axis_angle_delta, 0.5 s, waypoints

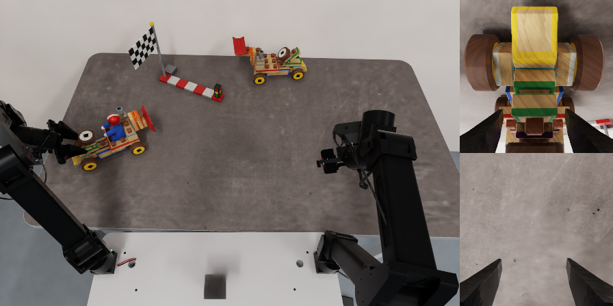R 233 -333 174, 42 5 -91, 14 -99 1, 56. L 347 435 79, 32 -57 -76, 88 48 0, 53. Camera -142 -32 836, 52 -1 -86, 0 -100 1

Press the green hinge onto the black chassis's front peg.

right position: 0.0 0.0 0.0; rotation: 0.31 -0.53 -0.79 0.1; gripper: 5.6
left position: 0.0 -0.1 -0.2; rotation: 0.41 0.46 0.79 0.1; gripper: 0.0
